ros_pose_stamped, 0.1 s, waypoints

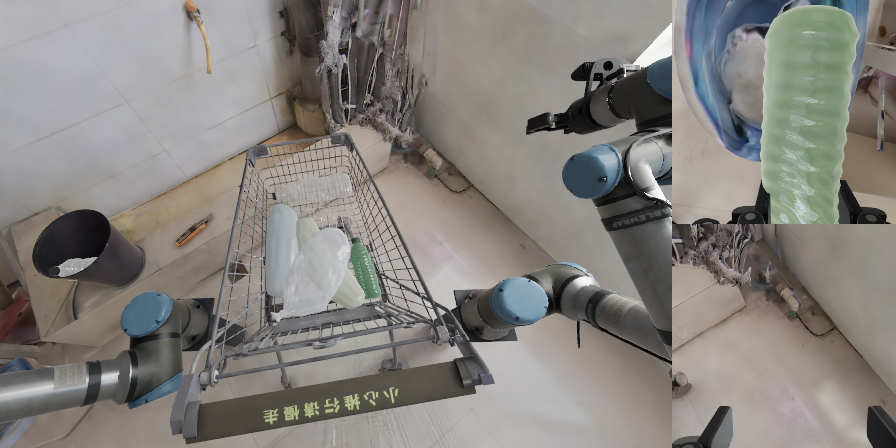R 372 -544 842, 49 -1 -87, -3 -100 0, 87. L -218 1136 454, 29 -2 -96, 60 78 17, 44. Camera -149 -21 1429, 44 0 -90, -3 -100 -2
right_pose: {position: {x: 0.3720, y: -0.5435, z: 0.8423}, orientation: {x: 0.968, y: -0.016, z: 0.251, w: 0.004}}
right_gripper: {position: 0.0873}
left_pose: {position: {x: -0.2183, y: 1.1361, z: 0.4542}, orientation: {x: 0.329, y: 0.933, z: 0.039, w: 0.142}}
left_gripper: {position: 0.0436}

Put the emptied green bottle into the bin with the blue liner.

right_gripper: {position: 0.0874}
left_pose: {position: {x: -0.2322, y: 1.1353, z: 0.4483}, orientation: {x: 0.316, y: 0.937, z: 0.041, w: 0.143}}
left_gripper: {position: 0.0040}
